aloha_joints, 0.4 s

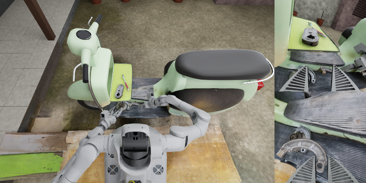R joints -3 -60 -73 -107 113 -38 -23, 483 -56 100, 26 51 -82, 28 -85 -44, 28. L joints 116 38 -17 -152 -51 17 6, 377 149 266, 83 -41 -39, -31 -90 30, 58. Camera -185 -4 1423, 54 -1 -84, -1 -100 1
[2.017, 0.661, -0.304, -2.650, -0.888, 0.294, 0.096, 0.48, -0.044, -1.042, -1.267, -1.860, 1.964, -0.670, -0.410, 0.23]

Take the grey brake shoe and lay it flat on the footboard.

[1.931, 0.704, -0.312, -2.524, -1.037, 0.310, -0.027, 0.41, -0.046, -0.976, -1.192, -1.747, 2.362, -0.712, -0.614, 0.00]
